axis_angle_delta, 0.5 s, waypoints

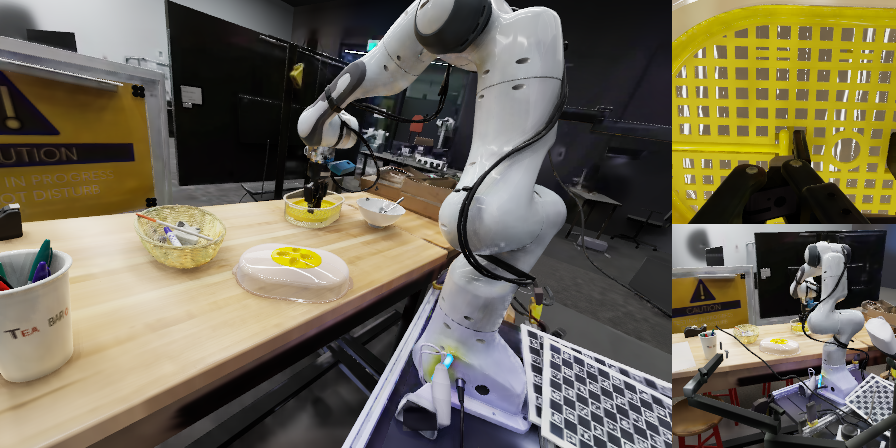R 526 -251 26, -1 1 -100, -12 99 1, 51. Camera 47 514 334, 42 -83 -36, -85 -50 16

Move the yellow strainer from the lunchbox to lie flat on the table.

position: 0.1 -0.1 -0.3; rotation: -0.44 -0.90 -0.07 0.4; gripper: 1.1
